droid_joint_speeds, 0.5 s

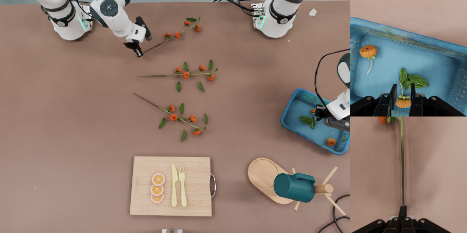R joints 26 14 38 -161 18 179 -73, 149 -163 17, -10 17 -98, 88 48 -1, 1. L joints 4 16 6 -129 -2 145 29, 530 628 95, -1 0 -100, -30 -96 0, 25. Camera 862 41 1059, -34 -2 -94, 0 100 -2

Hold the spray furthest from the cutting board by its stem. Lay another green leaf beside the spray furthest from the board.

[0.00, 0.00, 0.00, 0.00, 0.00, 0.00, 0.00, 1.00, 0.02, 0.20, -0.02, 0.03, -0.03, 0.17, 0.02, 0.71]
